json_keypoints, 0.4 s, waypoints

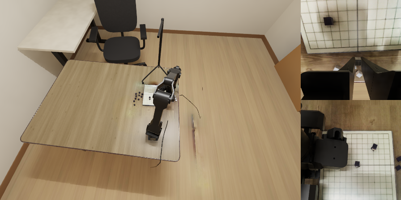R 313 -99 36, 0 0 -100, 100 -3 0, 8. Camera -199 3 865, 48 4 -88, 9 -100 0
{"arm": {"points": [312.9, -99.0, 156.0, 299.2, -98.9, 35.9, 327.1, -99.8, 36.0]}}

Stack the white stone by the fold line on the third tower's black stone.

{"arm": {"points": [270.8, -34.6, 165.1, 259.8, -37.6, 45.1, 282.1, -32.1, 45.1]}}
